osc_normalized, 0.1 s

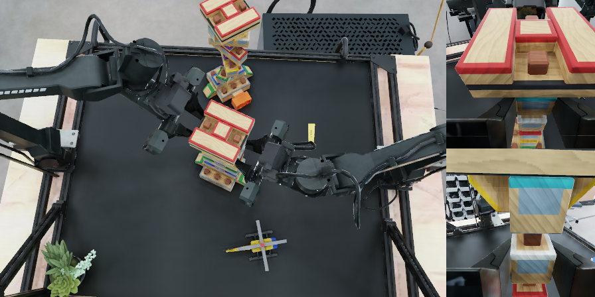R -15 -21 239, 39 91 -14, 92 -39 0, 31. L 11 39 285, -35 -82 -45, -92 39 1, 31. Camera -223 -13 959, 28 2 -96, 5 -100 0

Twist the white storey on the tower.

[-0.002, 0.000, 0.000, -0.001, -0.003, 0.003, 1.00, -0.007, 0.000, 0.000, -0.006, -0.002, 0.058, 1.00]
